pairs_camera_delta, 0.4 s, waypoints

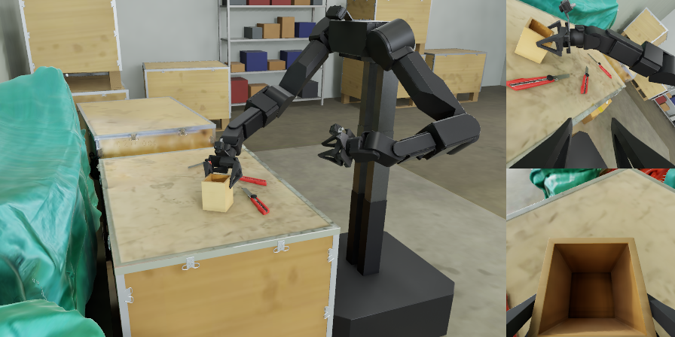R -113 50 1469, -21 83 -52, -96 -8 25, 79. L 219 -58 1382, -76 4 65, 33 -84 43, 40. Base. Camera 628, 0 -94 -34

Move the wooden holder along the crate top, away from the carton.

R: position x=+2 y=+1 z=-1 rotation rx=+0.6 ry=-1.0 rz=+0.1 grip=-19 | L: position x=+0 y=+0 z=+0 grip=-1 | base forward=+0 left=+0 turn_left=+0.0
